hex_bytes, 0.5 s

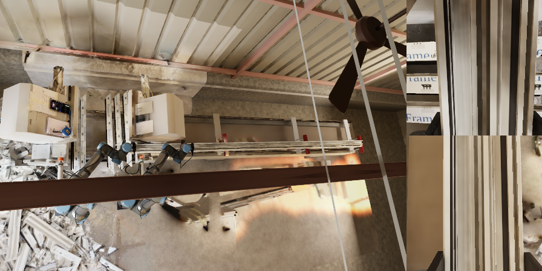R 723 2343 532, 16 96 22, 8 21 -97, 82. L 169 2361 478, -1 99 14, 10 14 -98, 88. Camera 2652, 36 90 26, 93 -38 0

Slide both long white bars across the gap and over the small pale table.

7FC8007FF7F97FB7EC0007FC80380480080080078B
